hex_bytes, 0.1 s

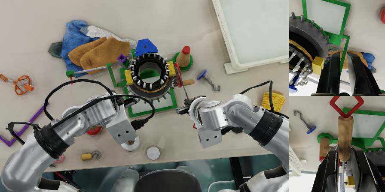R 121 740 174, -12 94 33, -94 0 -34, 13. L -65 716 178, 12 94 32, -90 24 -37, 10. Camera 927, 0 96 26, 100 0 0

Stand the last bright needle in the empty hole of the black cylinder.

800800800800800800FFF7F984B8337E583D72CE23
